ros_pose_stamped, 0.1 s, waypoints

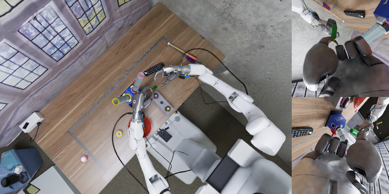R 508 -175 171, -7 96 -26, -100 -6 4, 44, tips -52 -134 237, -48 -190 237, -17 -140 135, 2 -140 134, 18 -144 125. L 502 -102 201, -11 -92 -39, 97 -19 17, 8, tips -54 155 223, -54 173 223, -28 144 137, -6 147 132, 11 152 128. Camera 395 82 1123, 11 -13 -98, -74 -68 0
right_pose: {position: {x: 0.5084, y: -0.1750, z: 0.1708}, orientation: {x: -0.568, y: 0.554, z: 0.454, w: 0.406}}
right_gripper: {position: 0.0443}
right_thumb: {thumb_x: -0.0523, thumb_y: -0.1336, thumb_z: 0.2373}
right_index: {index_x: -0.0483, index_y: -0.1895, index_z: 0.2372}
right_middle: {middle_x: -0.0167, middle_y: -0.1400, middle_z: 0.1354}
right_ring: {ring_x: 0.0023, ring_y: -0.1403, ring_z: 0.1344}
right_little: {little_x: 0.0179, little_y: -0.1445, little_z: 0.1249}
left_pose: {position: {x: 0.5018, y: -0.1017, z: 0.2014}, orientation: {x: 0.670, y: 0.493, z: -0.380, w: 0.404}}
left_gripper: {position: 0.0082}
left_thumb: {thumb_x: -0.0540, thumb_y: 0.1553, thumb_z: 0.2234}
left_index: {index_x: -0.0544, index_y: 0.1726, index_z: 0.2232}
left_middle: {middle_x: -0.0275, middle_y: 0.1437, middle_z: 0.1366}
left_ring: {ring_x: -0.0061, ring_y: 0.1475, ring_z: 0.1322}
left_little: {little_x: 0.0112, little_y: 0.1519, little_z: 0.1279}

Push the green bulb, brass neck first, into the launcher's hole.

right_pose: {position: {x: 0.5054, y: -0.1571, z: 0.1644}, orientation: {x: -0.568, y: 0.554, z: 0.454, w: 0.406}}
right_gripper: {position: 0.0474}
right_thumb: {thumb_x: -0.0522, thumb_y: -0.1338, thumb_z: 0.2373}
right_index: {index_x: -0.0482, index_y: -0.1893, index_z: 0.2372}
right_ring: {ring_x: 0.0023, ring_y: -0.1403, ring_z: 0.1345}
left_pose: {position: {x: 0.5019, y: -0.1017, z: 0.2013}, orientation: {x: 0.673, y: 0.497, z: -0.376, w: 0.399}}
left_gripper: {position: 0.0000}
left_thumb: {thumb_x: -0.0546, thumb_y: 0.1543, thumb_z: 0.2240}
left_index: {index_x: -0.0543, index_y: 0.1722, index_z: 0.2231}
left_little: {little_x: 0.0112, little_y: 0.1518, little_z: 0.1279}
